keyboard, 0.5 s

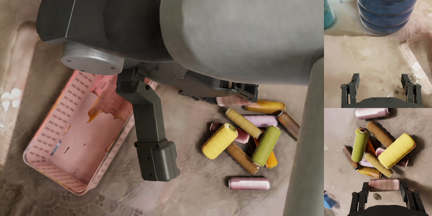R -34 650 168, 44 89 -6, -89 45 11, 55. L -587 452 197, 45 60 67, 84 -1 -55, 72. Camera 692, -19 95 23, 98 20 0

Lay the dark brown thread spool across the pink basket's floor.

R> a76 r47 s28 i3 e8 j8 x7
